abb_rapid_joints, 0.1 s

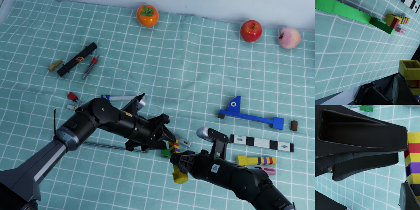R joints 40 76 -49 40 29 13, 227 -16 196, 29 66 -69, 5 -73 -68, 18. L joints -22 90 -64 -54 57 -22, 270 21 198, 4 -74 -67, 39 -61 69, 29. Camera -5 3 1022, 41 6 -91, 15 -99 0
T_ROB_R: MoveAbsJ [39.8,75.8,-48.8,40.4,28.8,13.4], vmax, fine, tool0;
T_ROB_R: g_MoveTo 18.2;
T_ROB_L: MoveAbsJ [-22.0,89.8,-64.3,-54.4,56.6,-22.1], vmax, fine, tool0;
T_ROB_L: g_MoveTo 28.5;

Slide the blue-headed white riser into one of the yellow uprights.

T_ROB_R: g_MoveTo 0.0;
T_ROB_L: MoveAbsJ [-20.4,88.4,-64.7,-52.6,58.5,-23.1], vmax, fine, tool0;
T_ROB_L: g_MoveTo 29.1;
